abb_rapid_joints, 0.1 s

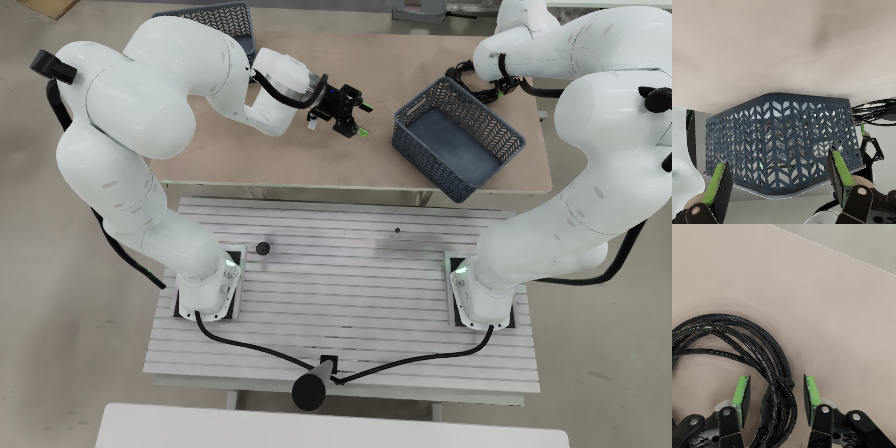R joints 5 5 -4 -127 -20 136 87, 559 -448 59, 9 -24 -97, -94 -35 0, 47. L joints -23 7 -12 -132 -87 131 -47, 398 -52 83, -11 -85 -51, 99 -12 -1, 82. Camera -232 20 933, 35 1 -94, 4 -100 0
T_ROB_R: MoveAbsJ [4.6,5.3,-4.4,-127.1,-20.5,135.9,86.6], vmax, fine, tool0;
T_ROB_R: g_MoveTo 46.7;
T_ROB_L: MoveAbsJ [-22.5,7.4,-12.4,-131.6,-87.0,131.4,-46.7], vmax, fine, tool0;
T_ROB_L: g_MoveTo 82.4;

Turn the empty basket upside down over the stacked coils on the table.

T_ROB_R: MoveAbsJ [5.0,2.0,-4.2,-125.4,-19.2,130.7,84.9], vmax, fine, tool0;
T_ROB_R: g_MoveTo 46.0;
T_ROB_L: MoveAbsJ [-23.7,8.1,-13.7,-132.3,-94.1,133.6,-42.9], vmax, fine, tool0;
